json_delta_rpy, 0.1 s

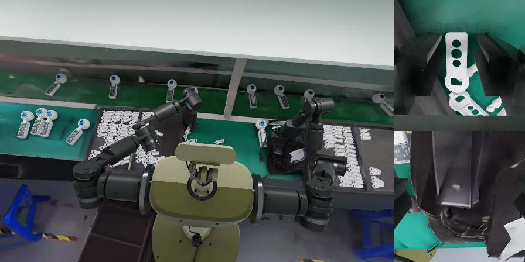R 403 -425 112, 1 0 -100, -3 -100 0, 78. L 498 97 18, 0 0 -100, -32 -95 0, 27. Camera -199 12 1249, 48 3 -88, 9 -100 2

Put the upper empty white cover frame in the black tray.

{"left": {"position": {"x": -0.1, "y": 0.1, "z": 0.3}, "grip": 0.24}}
